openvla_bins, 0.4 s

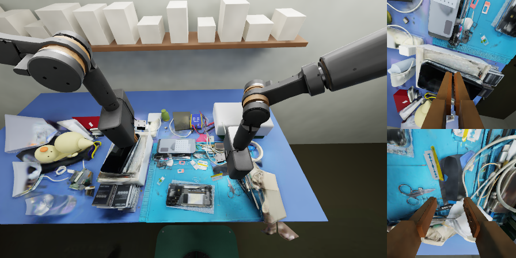R 133 135 493, 2 60 80, -1 -80 60, 31. L -201 32 445, 1 60 80, 26 77 -58, 2. Base. Camera 538, -2 -60 -80

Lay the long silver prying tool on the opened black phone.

136 142 120 129 154 164 109 128 128 128 128 128 128 6 128 128 128
